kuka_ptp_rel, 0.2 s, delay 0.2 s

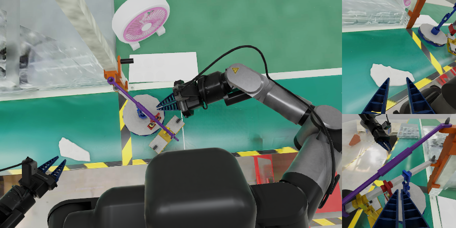R joints -50 -53 61 -90 45 -50 -2, 316 23 198, -18 89 -41, 98 20 0, 5. L joints 44 56 5 -86 -28 -52 15, 170 403 91, 68 -51 -53, -42 -86 28, 31. Camera 129 3 1147, 17 -1 -99, -8 -100 0

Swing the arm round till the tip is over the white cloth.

R: PTP_REL {A1 -0.68, A2 0.68, A3 0.47, A4 0.65, A5 0.32, A6 -0.53, A7 0.12}
R: GRIP(4.2)
L: GRIP(31.8)
